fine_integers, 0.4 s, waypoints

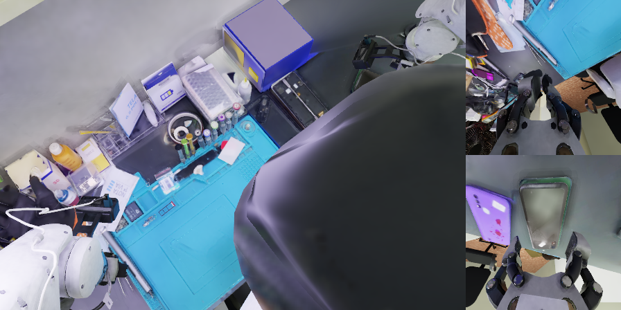R 263 -535 48, -1 1 -100, 43 -90 -2, 95. L 314 235 145, 0 -1 -100, -67 -74 0, 0. Camera 159 64 906, 24 -19 -95, -63 -78 0
26254,-53502,4838,-30493,-6932,120,9473,31387,23523,14477,29271,-11269,55,0

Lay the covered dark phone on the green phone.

26321,-53421,6205,-30479,-6956,137,9560,31395,23509,14484,29272,-11273,60,0
